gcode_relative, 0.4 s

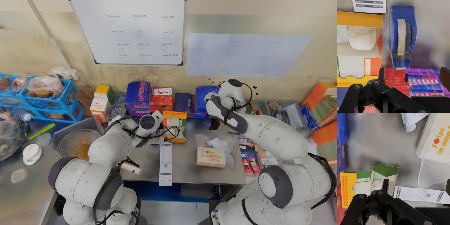R 457 -189 266, -4 19 -98, -99 -17 0, 86. L 458 155 186, 43 2 -90, -6 100 0, 84. Camera -141 23 1230, 57 3 -82, 4 -100 -1

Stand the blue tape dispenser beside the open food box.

T1 G91 G1 X0.0 Y0.0 Z0.0 A0.0 B0.0 C0.0 S85.8
T2 G91 G1 X-0.4 Y-0.1 Z0.3 A0.0 B0.0 C0.0 S83.9
